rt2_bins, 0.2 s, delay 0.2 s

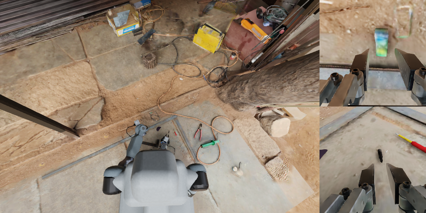R 378 -123 27, 76 -30 -57, -37 -93 0, 17. L 457 175 36, 30 16 -94, 47 -88 0, 33. Camera 39 -10 1528, 41 -2 -91, -3 -100 1

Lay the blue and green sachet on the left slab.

0 128 128 128 128 128 128 212 131 130 124 129 128 129 171
